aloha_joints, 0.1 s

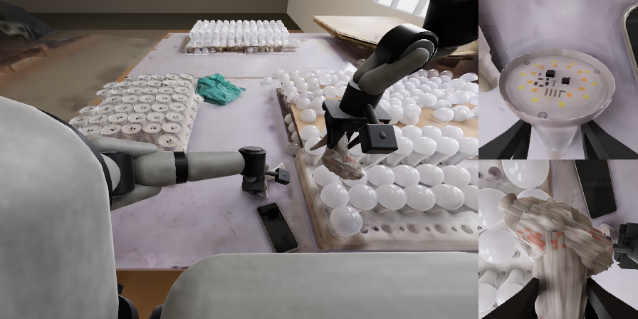R joints -97 63 -83 -107 -8 -52 -71, 377 -155 305, 0 0 -100, 5 100 0, 31. L joints -47 25 -76 -101 -15 58 -48, 469 5 31, 18 -7 -98, -97 13 -19, 41. Torso joints 603. Base. Camera 63 60 584, 70 -1 -71, -1 -100 0
[-0.813, 0.429, -1.318, -1.756, -0.260, 1.007, -0.836, 0.45, -1.689, 1.101, -1.455, -1.871, -0.138, -0.904, -1.235, 0.34, 0.603, 0.000, 0.000, 0.000]

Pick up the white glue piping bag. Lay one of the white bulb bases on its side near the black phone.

[-0.813, 0.427, -1.319, -1.756, -0.262, 1.007, -0.836, 0.20, -1.689, 1.101, -1.455, -1.871, -0.136, -0.904, -1.236, 0.11, 0.603, 0.000, 0.000, 0.001]
